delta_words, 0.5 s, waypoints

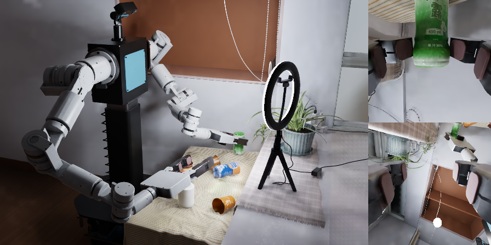R 65 700 1459, 62 -7 78, -77 17 62, 101. L 320 853 2056, 68 36 64, -68 -3 74, 46. Camera 943, 0 34 94, 100 0 0

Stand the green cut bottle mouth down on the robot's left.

R right 1 up 1 tipaway 0 L right 3 down 11 tipleft 1 open 34
